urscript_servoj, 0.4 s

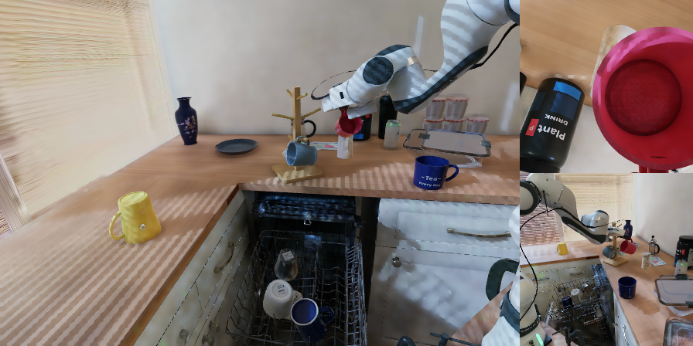R joints -9 0 -9 -118 -104 166 -36, 678 -208 248, 75 -50 -44, 46 87 -19, 13. Camera -60 605 478, 79 -46 -40, -53 -85 -7
servoj([-0.1610, 0.0051, -0.1560, -2.0649, -1.8217, 2.8887, -0.6363])
rq_move(213)

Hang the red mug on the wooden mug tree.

servoj([-0.1541, 0.0392, -0.1371, -1.9742, -2.1219, 2.9582, -0.4954])
rq_move(255)
